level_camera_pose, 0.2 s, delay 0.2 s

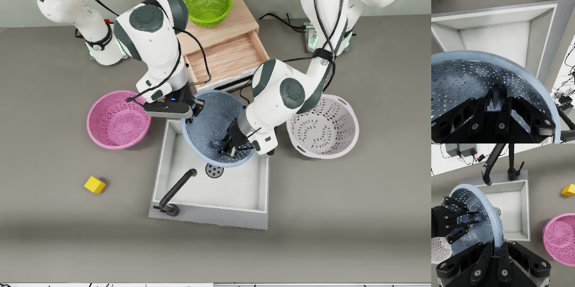R -111 728 346, 11 98 -16, -98 13 13, 12. L -3 807 278, -44 89 -5, -19 -14 -97, 35. Camera 1026, -3 94 34, 100 4 0
R472682337511598484402513513012 L499702320456589495481486403035

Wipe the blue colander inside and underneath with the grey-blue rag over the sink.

R473681336512598483402514512000 L503704336456590496481486403000
